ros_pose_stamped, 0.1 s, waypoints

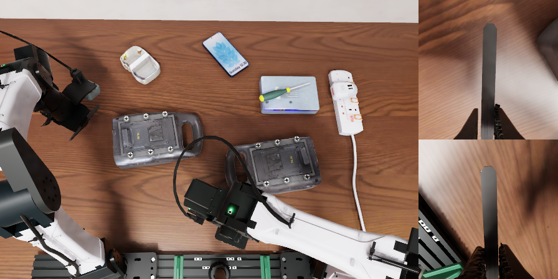R 102 -40 86, -3 -8 -100, 93 -35 -1, 9. L 358 358 82, 5 -9 -99, -49 -87 6, 9. Camera 64 34 792, 33 -1 -94, 0 -100 1
right_pose: {position: {x: 0.1020, y: -0.0404, z: 0.0865}, orientation: {x: 0.822, y: 0.568, z: -0.036, w: 0.021}}
right_gripper: {position: 0.0089}
left_pose: {position: {x: 0.3578, y: 0.3580, z: 0.0819}, orientation: {x: 0.966, y: -0.253, z: 0.038, w: 0.039}}
left_gripper: {position: 0.0090}

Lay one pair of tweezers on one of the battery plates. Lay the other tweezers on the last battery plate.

right_pose: {position: {x: 0.1213, y: -0.0402, z: 0.1429}, orientation: {x: 0.822, y: 0.569, z: -0.009, w: 0.006}}
right_gripper: {position: 0.0015}
left_pose: {position: {x: 0.3628, y: 0.3472, z: 0.1378}, orientation: {x: 0.965, y: -0.255, z: 0.060, w: 0.023}}
left_gripper: {position: 0.0025}
